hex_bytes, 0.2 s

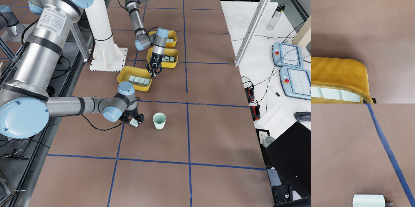R -144 985 567, 0 100 0, -88 0 48, 78. L -32 960 898, -23 82 -52, 96 11 -26, 8. Camera 1017, -1 82 57, 100 1 0

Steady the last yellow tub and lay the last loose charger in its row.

8058058538008008001D6800800800800800800FFF
